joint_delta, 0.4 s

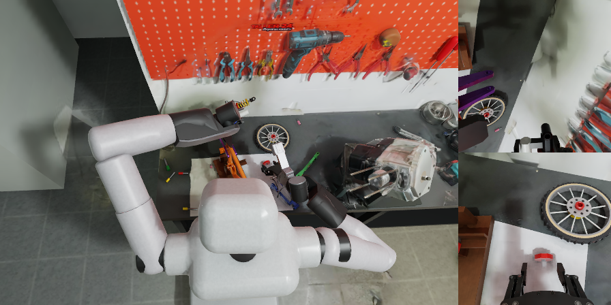R joints -7 51 -22 -130 68 43 -38, 398 -164 57, 68 22 -70, 29 -96 -3, 45. L joints -128 18 118 -97 74 -49 -16, 518 -23 287, 64 -21 -74, 75 39 53, 50. Camera -117 42 1152, 47 -3 -88, -5 -100 1

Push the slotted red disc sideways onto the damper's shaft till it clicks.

R499503488504483499496501 L500500500500500500500487
